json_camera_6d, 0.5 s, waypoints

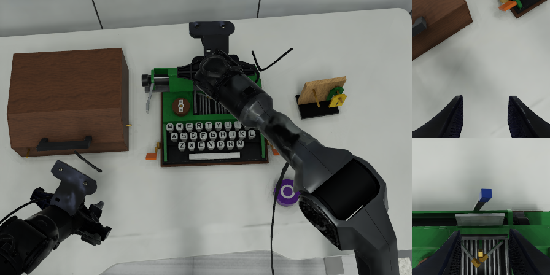R 17 -139 906, -1 -19 98, 100 -3 0, 39. L -215 118 820, 16 -12 98, 88 47 -9, 36. Camera 946, 0 -37 -93
{"right": {"position": [0.017, -0.139, 0.906], "rotation": [-0.029, -0.981, -0.194, 1.000, -0.030, 0.001], "gripper": 0.039}, "left": {"position": [-0.215, 0.118, 0.820], "rotation": [0.451, -0.873, -0.186, 0.877, 0.472, -0.085], "gripper": 0.036}}

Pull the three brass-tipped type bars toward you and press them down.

{"right": {"position": [0.014, -0.120, 0.935], "rotation": [-0.031, -0.984, -0.175, 0.999, -0.034, 0.012], "gripper": 0.006}, "left": {"position": [-0.215, 0.118, 0.820], "rotation": [0.452, -0.873, -0.185, 0.877, 0.472, -0.085], "gripper": 0.037}}
